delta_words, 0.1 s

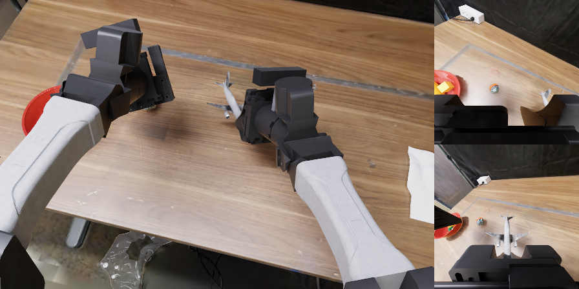R 52 662 388, -42 55 72, 90 31 29, 14. L -130 614 425, 7 69 72, 96 -24 13, 68. Camera 751, 0 89 46, 100 0 0

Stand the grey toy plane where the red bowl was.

R right 4 down 19 away 35 tipaway 8 cw 1 tipright 12 close 14 L left 26 down 53 away 8 tipnear 7 tipleft 12 close 1
